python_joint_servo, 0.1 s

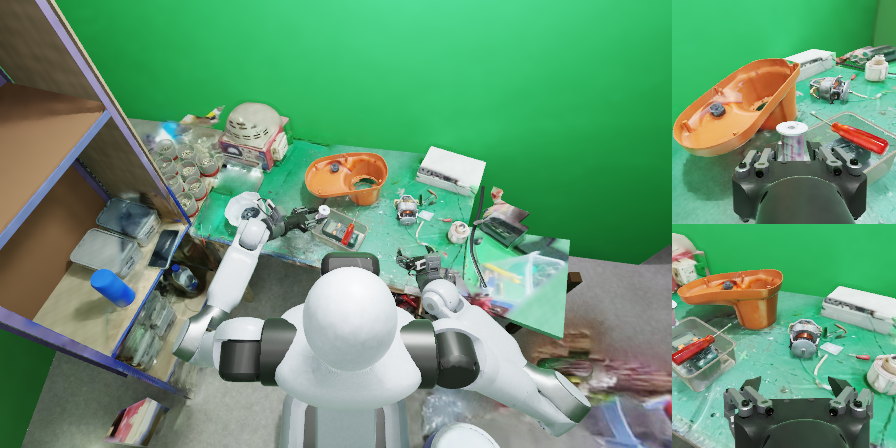R joints -82 36 17 136 61 -31 38, 426 -224 133, 82 8 -57, 13 -99 4, 90. L joints 46 -56 -12 -94 -13 24 41, 573 84 111, 54 -71 -46, -82 -56 -10, 39. Camera -199 14 1310, 52 1 -85, 1 -100 -1
right.servo_j([-1.438, 0.629, 0.299, 2.380, 1.072, -0.539, 0.663])
right.gripper.move(0.090)
left.servo_j([0.801, -0.973, -0.205, -1.639, -0.231, 0.426, 0.719])
left.gripper.move(0.039)

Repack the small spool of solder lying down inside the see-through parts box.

right.servo_j([-1.411, 0.564, 0.254, 2.380, 1.118, -0.481, 0.698])
left.servo_j([0.650, -0.907, -0.122, -1.549, -0.183, 0.412, 0.878])
left.gripper.move(0.000)
